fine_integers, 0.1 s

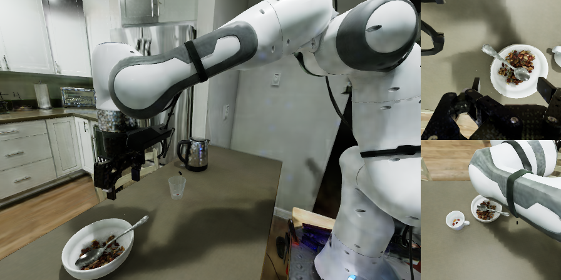R 587 254 208, -1 -1 -100, -19 98 0, 86. Camera 224 526 497, 40 -86 -31, -89 -44 8
58669,25399,20754,3060,-31201,81,8614

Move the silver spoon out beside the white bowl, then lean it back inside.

58220,24741,18767,5916,-30837,41,4514
